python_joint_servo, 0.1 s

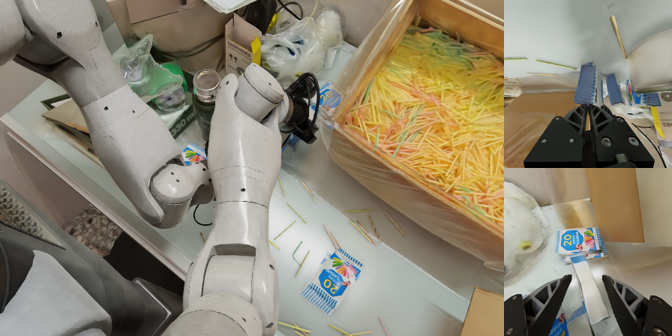R joints -67 -96 57 -68 52 28 -67, 519 -54 63, 57 -24 -79, -37 -93 1, 51. L joints 25 -77 46 -94 96 38 -70, 399 -35 77, 86 -25 -45, 28 96 0, 0. Camera 102 -204 776, 32 23 -92, 58 -82 0
right.servo_j([-1.172, -1.669, 0.996, -1.191, 0.911, 0.480, -1.163])
right.gripper.move(0.051)
left.servo_j([0.437, -1.348, 0.801, -1.645, 1.667, 0.663, -1.215])
left.gripper.move(0.000)

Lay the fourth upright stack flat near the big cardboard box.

right.gripper.move(0.050)
left.servo_j([0.446, -1.351, 0.800, -1.631, 1.664, 0.664, -1.207])
